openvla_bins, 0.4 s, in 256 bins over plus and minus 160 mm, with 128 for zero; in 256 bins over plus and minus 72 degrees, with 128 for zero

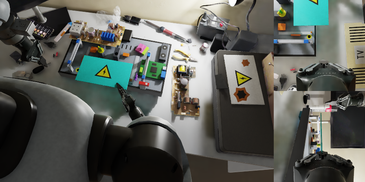R -77 -23 825, -52 -78 36, 0 -41 -91, 3. L -361 -101 823, 15 42 89, -22 89 -39, 0. Camera 865, 0 -40 -92

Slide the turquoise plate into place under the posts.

127 131 140 128 128 128 0 128 128 128 128 128 128 0
